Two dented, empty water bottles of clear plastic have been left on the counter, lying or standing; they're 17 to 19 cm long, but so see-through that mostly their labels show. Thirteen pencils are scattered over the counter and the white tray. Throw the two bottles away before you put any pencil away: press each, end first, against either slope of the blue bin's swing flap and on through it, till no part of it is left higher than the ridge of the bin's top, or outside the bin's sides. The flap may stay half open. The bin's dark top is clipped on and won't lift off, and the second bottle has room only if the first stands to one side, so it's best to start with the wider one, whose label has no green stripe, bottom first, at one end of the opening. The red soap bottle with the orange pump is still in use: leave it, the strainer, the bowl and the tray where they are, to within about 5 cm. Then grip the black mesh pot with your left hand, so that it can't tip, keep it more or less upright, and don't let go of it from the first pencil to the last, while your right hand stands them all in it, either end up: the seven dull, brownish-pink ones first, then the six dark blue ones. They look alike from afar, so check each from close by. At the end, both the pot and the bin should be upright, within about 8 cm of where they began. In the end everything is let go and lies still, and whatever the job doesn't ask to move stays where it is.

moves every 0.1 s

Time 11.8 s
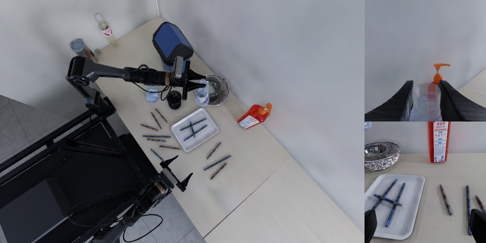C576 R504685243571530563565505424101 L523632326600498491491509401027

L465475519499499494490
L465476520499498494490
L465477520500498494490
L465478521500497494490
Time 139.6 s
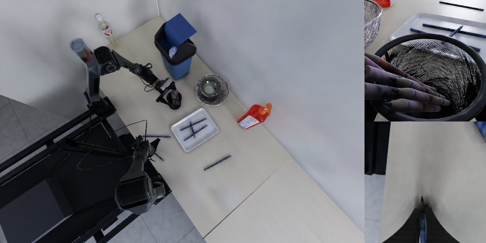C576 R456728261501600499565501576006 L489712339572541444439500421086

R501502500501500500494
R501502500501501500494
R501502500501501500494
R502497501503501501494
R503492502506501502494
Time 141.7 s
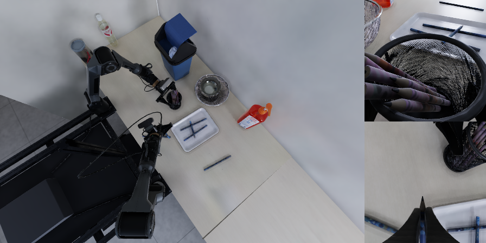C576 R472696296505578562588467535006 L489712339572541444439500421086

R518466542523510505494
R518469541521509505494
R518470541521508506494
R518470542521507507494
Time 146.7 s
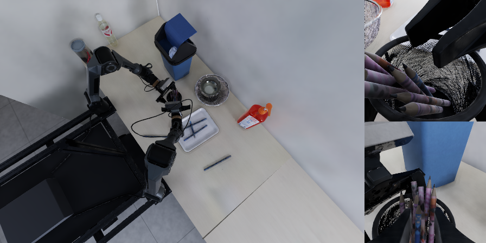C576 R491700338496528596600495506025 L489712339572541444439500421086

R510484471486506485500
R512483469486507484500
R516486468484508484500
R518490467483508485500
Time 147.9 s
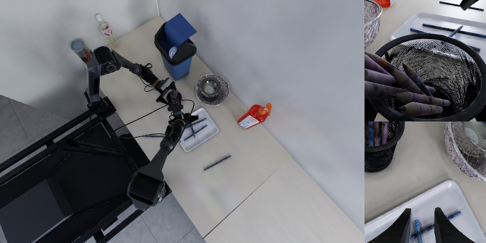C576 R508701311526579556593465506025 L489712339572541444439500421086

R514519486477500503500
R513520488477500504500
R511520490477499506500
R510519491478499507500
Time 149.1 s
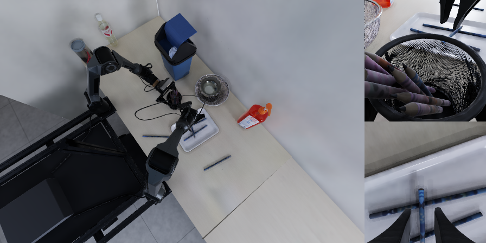C576 R514715304508599508597490523025 L489712339572541444439500421086

R502504498492498506500
R501503498493498505500
R501502499494498505500
R501501499496499503500
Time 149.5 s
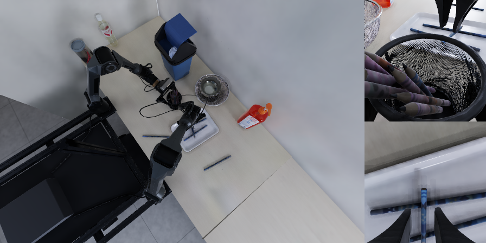C576 R514717304502600501597498526025 L489712339572541444439500421086

R501499499498499502500
R501498499
R502497500
R502498500
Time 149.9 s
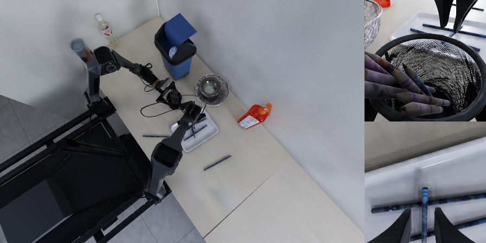C576 R514717304501600500596499527025 L489712339572541444439500421086

R502498500
hold
hold
hold
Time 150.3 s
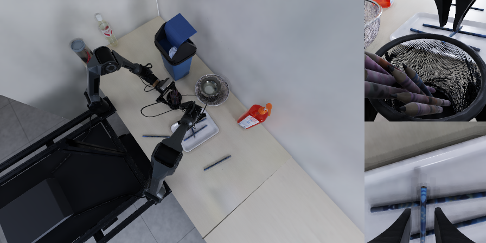C576 R514717304501600500596499527025 L489712339572541444439500421086

hold
R500508501
R500516501
R500522501
R500525501
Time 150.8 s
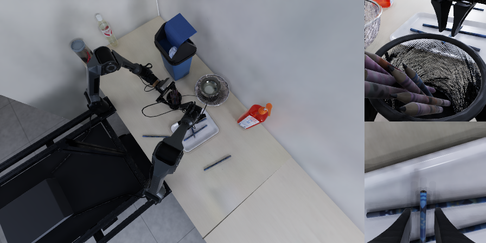C576 R514721304500600499596500527025 L489712339572541444439500421086

R499520500500501500489
R499514500500501500489
R499508499500500500494
R499505499
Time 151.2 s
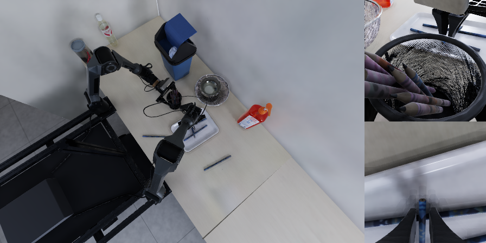C576 R515725304500600499596500527015 L489712339572541444439500421086

R499504499
R499504499
R499503499
R499503499
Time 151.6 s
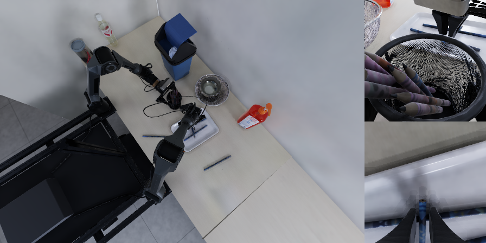C576 R515725304500600499596500527015 L489712339572541444439500421086

R499502499500500500485
R499501500500500500485
R499500500500500500494
R499500500500500500494
R499500500500500500494
R499494501503502498494
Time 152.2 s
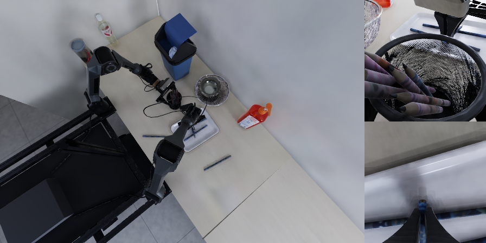C576 R514725304500600499596500527006 L489712339572541444439500421086

R499488502506504497494
R497477504513506494494
R496465508518508492494
R494457515523508491494
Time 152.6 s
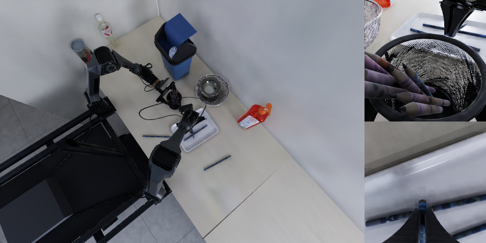C576 R513720304506599511598492520006 L489712339572541444439500421086

R492455520525508491494
R490456522526507492494
R488457522526506493494
R487458523527506495494
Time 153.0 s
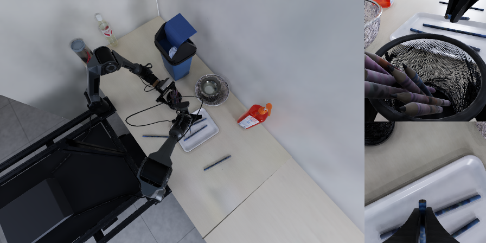C576 R510708309516592536598480508006 L489712339572541444439500421086

R486457525527505496494
R485457526527505497494
R484456527528504498494
R483456528528504500494
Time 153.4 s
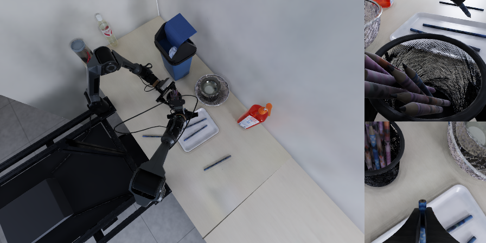C576 R505697317521578559597477496006 L489712339572541444439500421086

R483457529528503501494
R482457529528502503494
R481457530528501504494
R481457531528500505494
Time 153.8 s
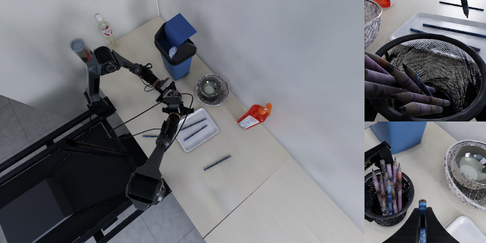C576 R499687326521560577597482487006 L489712339572541444439500421086

R480457533528500507494
R479462535526498507494
R479469536525498507494
R484488532520498507494
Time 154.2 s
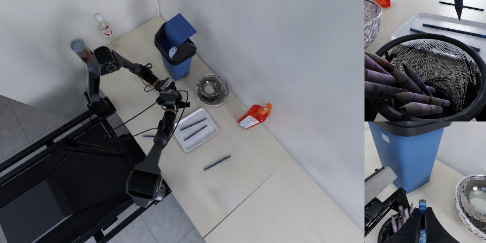C576 R493679336517539590598492485006 L489712339572541444439500421086

R489500528516499507494
R494515519510500505494
R496524512506500502494
R498517507504500501494
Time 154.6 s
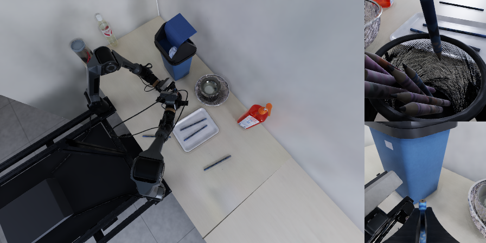C576 R491686342516531594599499484006 L489712339572541444439500421086

R498518504
R498517503
R498518502
R498513502
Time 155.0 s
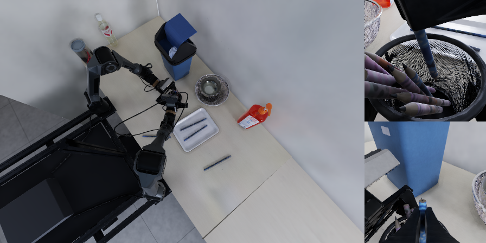C576 R491693342516531594599500483006 L489712339572541444439500421086

R498510502
R498507503
R498506503
R498506502
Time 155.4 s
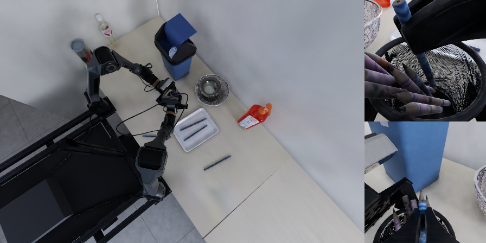C576 R491697342516531594599500483006 L489712339572541444439500421086

R498505502
R498503502
R498503502
R498504502
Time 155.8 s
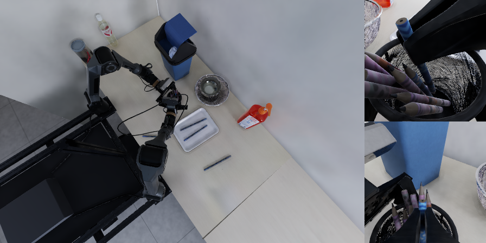C576 R491700342516531594599500483006 L489712339572541444439500421086

R498502502
R498499502
R498497503
R498496503
R498496503
R498496503
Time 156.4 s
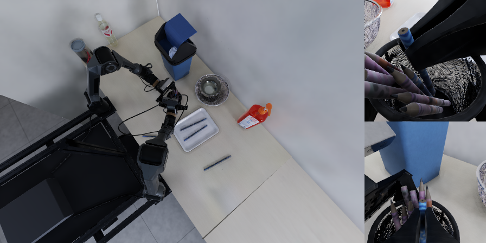C576 R491701342516531594599500483006 L489712339572541444439500421086

R498496502
R499496502
R500497502
R500498501
R500498501
R500498501
R500498501
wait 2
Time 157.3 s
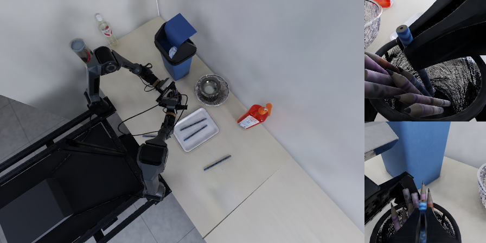C576 R491700342516530594599500484007 L489712339572541444439500421086

hold
hold
R500500500500499500520
R500500500500499500520
R501500500500500500514
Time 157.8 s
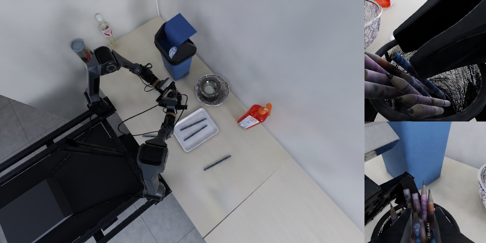C576 R491700342515529594599499484025 L489712339572541444439500421086

hold
hold
hold
R501498495498501501500
R501497491497501502500
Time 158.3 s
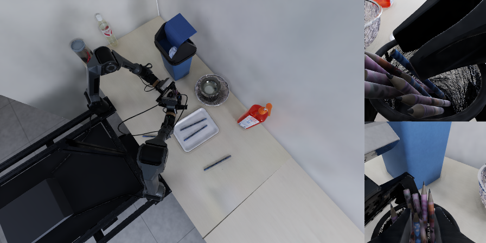C576 R491700342515530594599499484025 L489712339572541444439500421086

R504495480492503504500
R507495469488504506500
R514499461484507507500
R520503459483509508500
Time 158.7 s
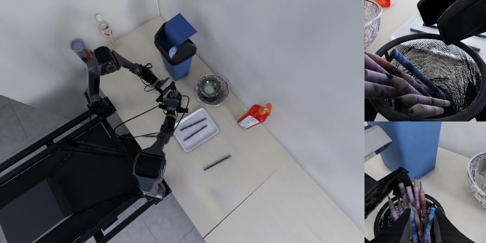C576 R493697334517540590598502480025 L489712339572541444439500421086

R524508459482511509500
R527511459481512510500
R528514460481513511500
R529515460480514511500
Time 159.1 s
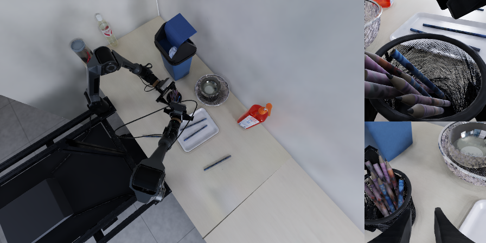C576 R502699322523559577594507466025 L489712339572541444439500421086

R528515463481514511500
R528513466481514511500
R528512469482514511500
R528511471483515512500
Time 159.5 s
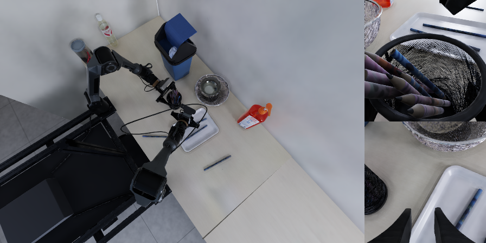C576 R511703312527576560587508451025 L489712339572541444439500421086

R526512472483514512500
R524514473482514513500
R522519474481515514500
R520520474481515515500
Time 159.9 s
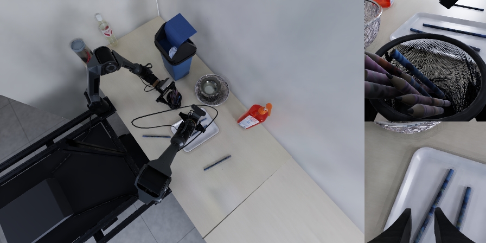C576 R520706305524588541577508437025 L489712339572541444439500421086

R519520475481514515500
R517519477482513514500
R510515483487510511500
R506514485488509511500
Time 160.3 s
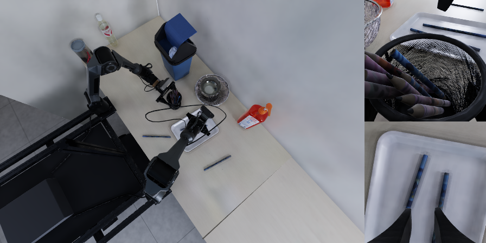C576 R526710300517596523568506427025 L489712339572541444439500421086

R505513487488508510500
R505513487488508510500
R503510489491506508500
R501510490492505508500
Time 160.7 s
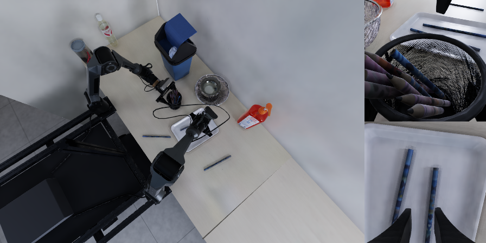C576 R529713297511599513563503422025 L489712339572541444439500421086

R500509491492505508500
R500510491491505508500
R499510491491505508500
R499509492491505508500
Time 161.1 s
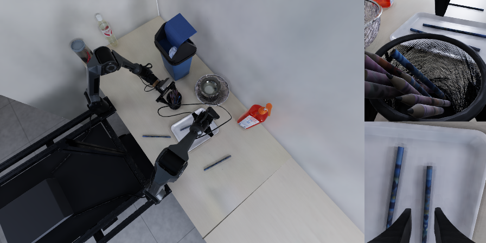C576 R530716296506600505560501420025 L489712339572541444439500421086

R498508492492505507500
R497506493494504506500
R496504494496503504500
R496503495497502503500
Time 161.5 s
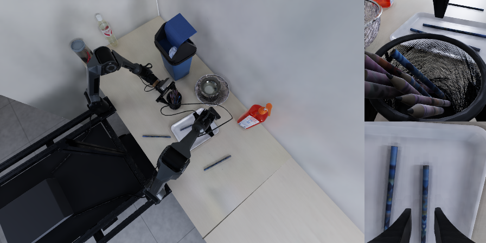C576 R530717296503600501557499418025 L489712339572541444439500421086

R497502495498501503500
R497502495498501503500
R497502496
R498501498
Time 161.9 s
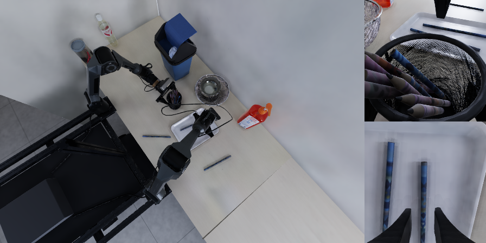C576 R530717295500600500557499418025 L489712339572541444439500421086

hold
hold
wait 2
R500510500
R501520500
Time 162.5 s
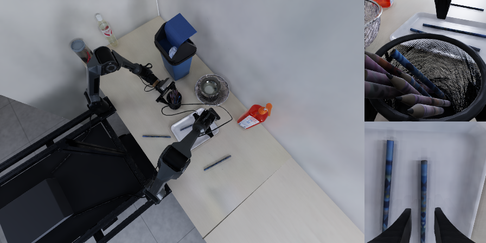C576 R529718295500600499556499417025 L489712339572541444439500421086

R501527501
R500530500
R500524499500500499489
R499516499500500499489
